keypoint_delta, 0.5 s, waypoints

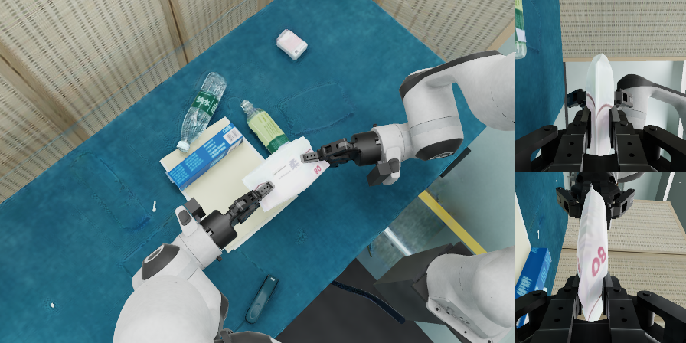R 117 868 301, -98 1 -19, 0 -100 0, 15. L 20 867 229, 76 -1 65, -1 -100 0, 14. Camera 1040, 0 95 30, 100 0 0

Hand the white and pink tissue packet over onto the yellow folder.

R515500499500545500500454500 L488501490499517500499489500
